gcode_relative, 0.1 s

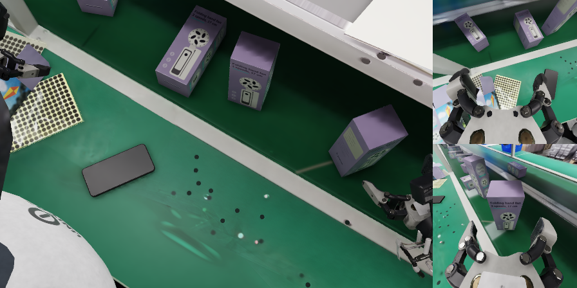R 522 -346 155, 57 78 -26, 81 -59 0, 120. L 351 343 201, 77 -23 -59, -27 -96 2, 120. Camera 162 -191 963, 27 17 -95, 53 -85 0

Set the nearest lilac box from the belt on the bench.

T1 G91 G1 X2.7 Y4.0 Z-0.9
